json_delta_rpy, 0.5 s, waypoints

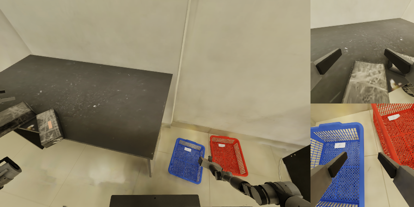R 538 -424 154, 60 -13 -79, -35 -93 -11, 59. L 588 683 858, 76 -44 -48, -50 -86 -1, 82. Base. Camera 145 1 1295, 67 -1 -75, -1 -100 0

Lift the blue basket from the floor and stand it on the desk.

{"right": {"position": {"x": 1.8, "y": 3.1, "z": -7.5}, "rotation": {"roll": -0.1, "pitch": -0.2, "yaw": 0.4}}, "left": {"position": {"x": -0.1, "y": 0.0, "z": -0.4}, "rotation": {"roll": 0.1, "pitch": 0.1, "yaw": -0.1}, "grip": 0.99}, "base": {"forward": -0.1, "left": 0.0, "turn_left": 0.0}}
